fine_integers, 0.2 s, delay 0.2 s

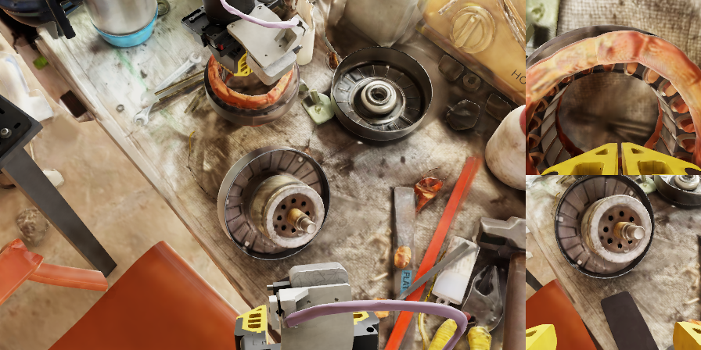R 5 -24 152, 61 53 -59, 66 -75 1, 61. L 237 219 68, -7 -24 -97, -98 22 2, 2. Camera -105 -70 693, 34 26 -90, 59 -81 -1
540,-2409,15186,-23789,-9116,-12194,6130,23728,21874,6791,18330,-22795,2092,204

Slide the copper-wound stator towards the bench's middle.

540,-2409,15197,-23780,-9098,-12202,6038,22784,21217,4941,18478,-22752,2143,178
